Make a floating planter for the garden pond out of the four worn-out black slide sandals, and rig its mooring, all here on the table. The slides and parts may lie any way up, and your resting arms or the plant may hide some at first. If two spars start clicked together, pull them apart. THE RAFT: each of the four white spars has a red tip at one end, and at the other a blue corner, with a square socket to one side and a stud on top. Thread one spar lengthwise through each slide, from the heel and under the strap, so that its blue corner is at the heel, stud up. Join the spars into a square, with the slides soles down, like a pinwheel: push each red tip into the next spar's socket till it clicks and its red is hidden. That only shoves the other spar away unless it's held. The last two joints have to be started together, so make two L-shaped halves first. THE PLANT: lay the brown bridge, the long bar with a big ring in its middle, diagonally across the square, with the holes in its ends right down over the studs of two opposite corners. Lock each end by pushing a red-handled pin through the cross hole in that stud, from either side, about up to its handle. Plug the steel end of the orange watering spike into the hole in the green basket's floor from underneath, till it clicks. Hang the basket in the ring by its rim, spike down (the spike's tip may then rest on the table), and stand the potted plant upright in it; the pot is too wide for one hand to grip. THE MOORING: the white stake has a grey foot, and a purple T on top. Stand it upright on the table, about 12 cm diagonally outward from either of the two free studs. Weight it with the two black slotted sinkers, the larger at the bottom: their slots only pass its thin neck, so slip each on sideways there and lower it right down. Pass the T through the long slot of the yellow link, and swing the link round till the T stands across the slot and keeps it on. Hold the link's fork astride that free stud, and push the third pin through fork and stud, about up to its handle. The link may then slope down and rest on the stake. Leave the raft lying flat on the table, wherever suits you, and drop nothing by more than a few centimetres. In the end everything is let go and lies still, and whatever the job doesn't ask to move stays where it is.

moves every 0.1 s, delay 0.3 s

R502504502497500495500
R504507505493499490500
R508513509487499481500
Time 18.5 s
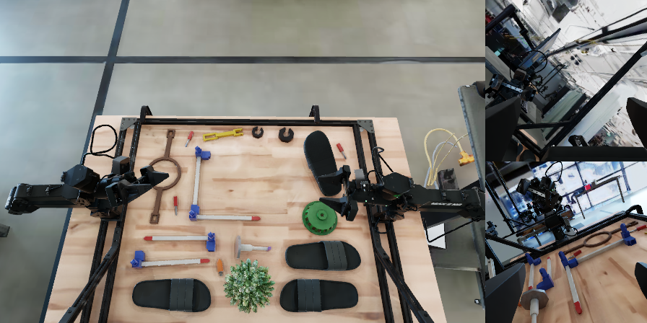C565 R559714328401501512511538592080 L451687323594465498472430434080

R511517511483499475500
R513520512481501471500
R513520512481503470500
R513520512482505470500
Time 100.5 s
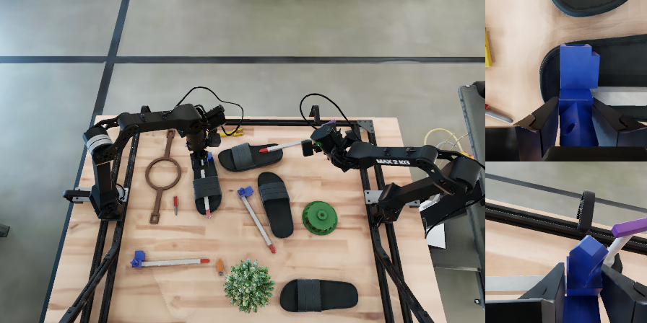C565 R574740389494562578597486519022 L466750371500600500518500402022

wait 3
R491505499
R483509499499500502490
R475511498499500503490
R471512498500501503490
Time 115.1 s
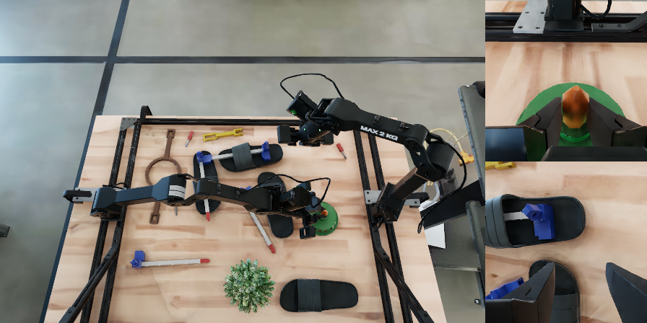C565 R546724370472594517596526512036 L572750320587549499499499400018

L499505500
L499503500
L499503500
L499504500
L499504500
L500504500
L500504500
hold
L499502500
L499502500
L499503500
hold
L500498500
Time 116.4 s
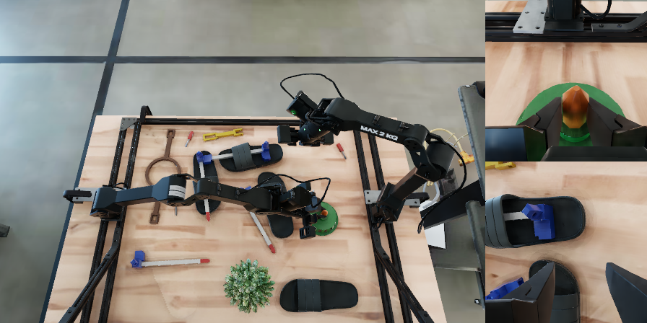C565 R546724370472594517596526512036 L572750320587549499499499400018

L499494500
L499495500500500501516
L500498500500500501516
L501497500500500500514
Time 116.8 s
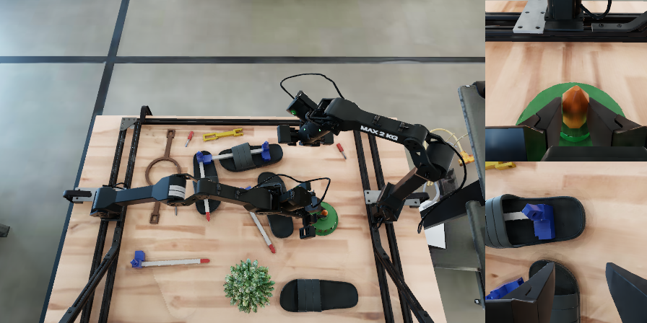C565 R546724370472594517596526512036 L572750320586550499499499400018

L501497500
L501496500
L501497500
L501497500
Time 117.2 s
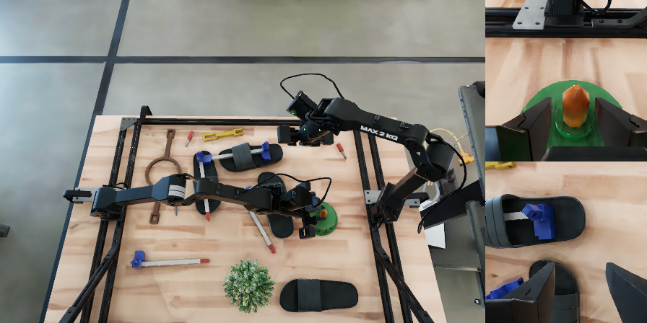C565 R546724370472594517596526512036 L572750320586552499499499400032

L500488500
L500479500
L497474500
L494473499500501501500
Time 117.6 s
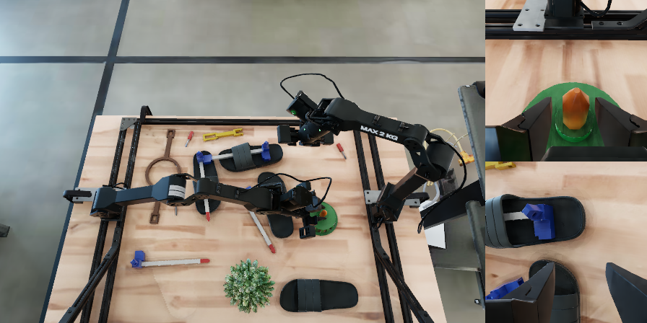C565 R546724370472594517596526512036 L572749320586552499499499400032

L478483494501502505500
L464489490502503508500
L450493486502504511500
L443493484502504512500
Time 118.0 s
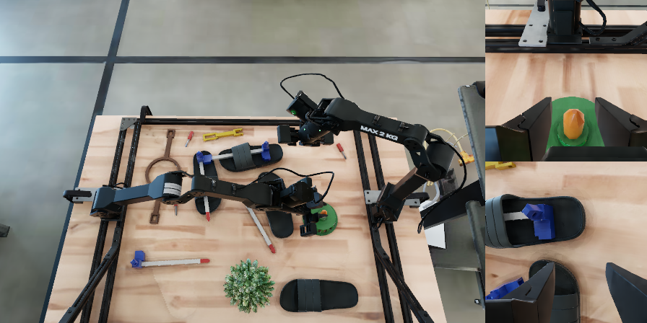C565 R546724370472594517596526512036 L568739319584554499499500400032

R494503495497504500509 L440492483502505513500
R487505491495509501509 L440492483503505513500
R476511482490518500506 L440491483503505513500
R468515476487524500500 L440492483502505513500
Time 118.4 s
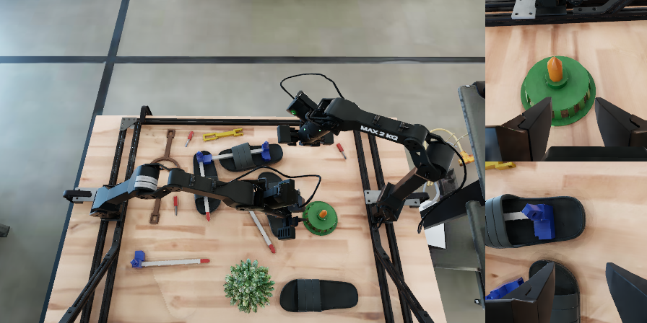C565 R544725369472595517596527508042 L544735312573568495492502400032

R462517472486528500500 L440492483502506513500
R461517471486529499500 L439492483502506514500
R460517471486531498500 L439491484502506513500
R461517470485531497500 L440490483501506513500
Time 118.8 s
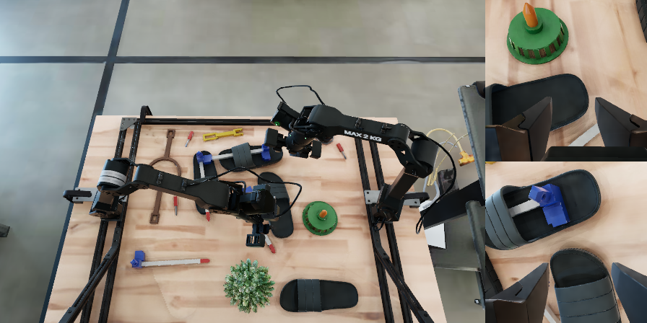C565 R531730360478597510593524472045 L520731306559580493484503401032

R461517471486530497500 L441491483501506513500
R461516471487530497500 L442490483501506513500
R467514475490525496500 L450492486501505511500
R473511480492521496500 L458493489500504509500
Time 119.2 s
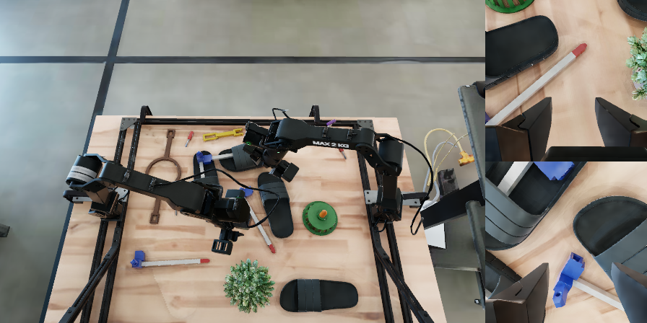C565 R517737349484599502576514436045 L499727300545589491476502403032

R481508486494515497500 L471496493500503506500
R487506490496510498500 L480497495500502504500
R494503495498505499500 L490498497
R498501499 L496499499
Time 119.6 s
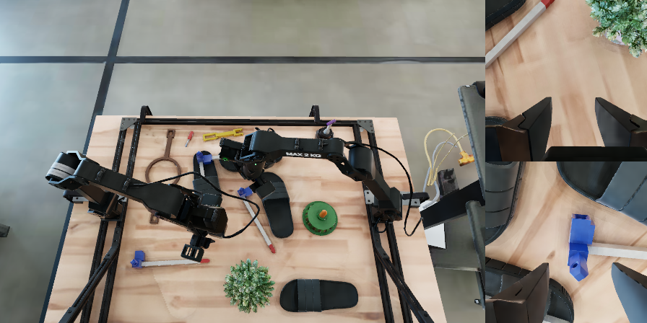C565 R506742341488599496552503415045 L482723295532594489470499405032

hold
hold
hold
hold
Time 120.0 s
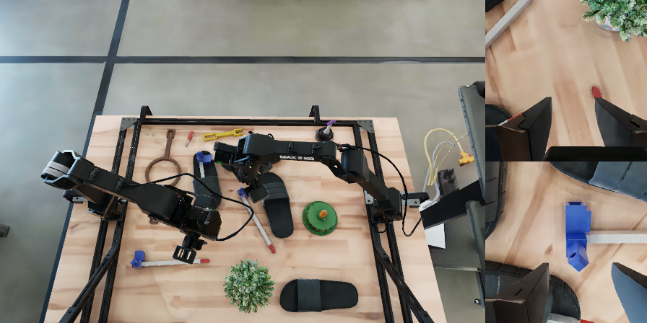C565 R504742340489599495549501413045 L479723294531595489469499405032

R498508499 L492503498500498501514
R497516499 L483506496500497503514
R496526498 L466511491500494506508
R495531497 L455515489500492509500
R496528497 L447518486500491510500
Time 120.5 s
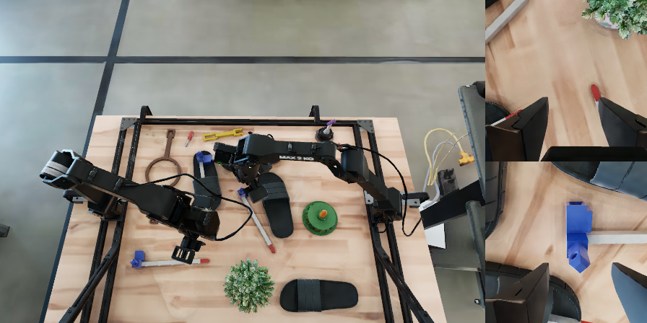C565 R504745340489599495549501413045 L476724293529595489471498404045

R497521498 L445518486501490510500
R498514499 L443519486501490510500
R498512500 L443519486501490511500
R499507499500500500460 L444519486502490510500
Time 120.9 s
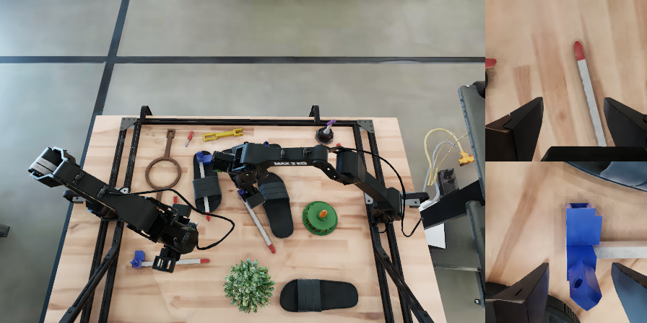C565 R502756339489599495549501413045 L456730288518598493483496402045

R500503499500500500460 L445518486502490510500
R500501500500500500467 L453515488502491508500
R500500500500500500479 L462513491502493507500
R501500500500500500479 L474508494501496504500
